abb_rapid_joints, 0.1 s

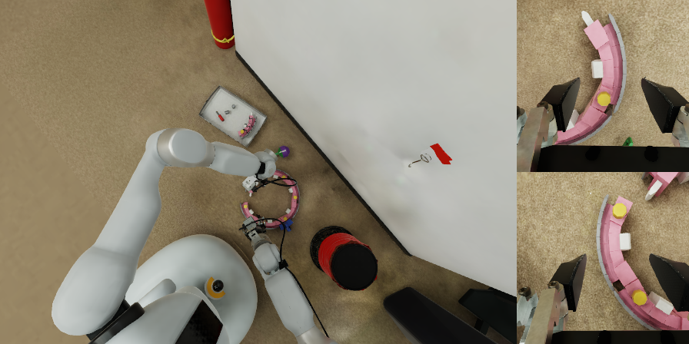R joints -14 65 -68 89 34 -39 -4, 262 73 94, 4 40 -91, 99 -13 -1, 65. L joints -19 -61 97 -67 26 -30 34, 397 202 90, -16 -4 -99, -13 99 -2, 65. Camera 382 164 1267, 4 5 -100, 76 -65 0
T_ROB_R: MoveAbsJ [-13.8,64.5,-67.8,89.0,34.0,-39.3,-3.8], vmax, fine, tool0;
T_ROB_R: g_MoveTo 65.1;
T_ROB_L: MoveAbsJ [-18.6,-61.1,96.7,-66.9,26.2,-30.5,34.1], vmax, fine, tool0;
T_ROB_L: g_MoveTo 65.0;

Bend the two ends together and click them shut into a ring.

T_ROB_R: MoveAbsJ [-11.8,64.8,-70.7,89.0,37.7,-38.1,-1.6], vmax, fine, tool0;
T_ROB_R: g_MoveTo 65.7;
T_ROB_L: MoveAbsJ [-18.7,-61.7,97.1,-65.6,22.8,-29.7,34.9], vmax, fine, tool0;
T_ROB_L: g_MoveTo 66.0;
